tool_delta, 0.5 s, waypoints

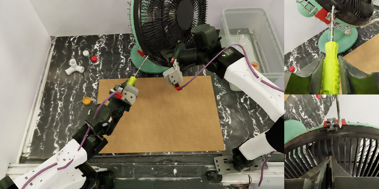R 45 642 542, -85 45 27, -41 -89 20, 0. L -79 672 429, 45 -6 89, 84 37 -40, 23. Camera 942, -4 86 50, 100 5 0

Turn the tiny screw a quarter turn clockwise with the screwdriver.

R500500500 L489502498507499528477
